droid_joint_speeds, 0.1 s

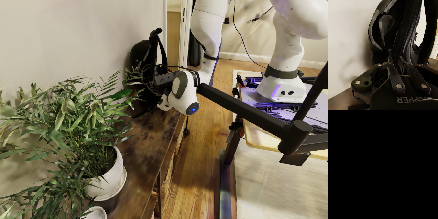R joints 25 49 4 -116 -107 97 -15, 608 66 203, 71 -70 -11, -70 -71 0, 21. Camera 340 848 656, 20 -76 -62, -97 -26 0

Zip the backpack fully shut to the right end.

[0.00, 0.02, 0.00, 0.02, -0.01, -0.01, 0.01, 0.76]
